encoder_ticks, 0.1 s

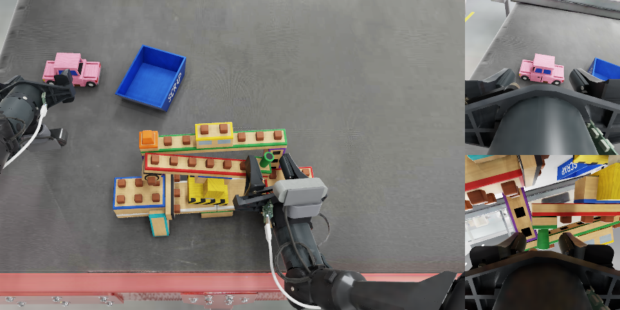R joints 48 89 -25 44 -64 -6, 336 -104 154, 98 20 -9, -17 95 26, 45. L joints 10 106 -72 87 -8 88, 538 325 134, 88 -2 -48, 4 -99 13, 75. Camera -6 -4 840, 46 -5 -88, -4 -100 3
2597,3065,1763,2546,1319,1981,45,2164,3252,1226,3041,1962,3051,75

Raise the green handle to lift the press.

2589,3075,1749,2541,1323,1988,46,2169,3240,1225,3004,1959,3056,74
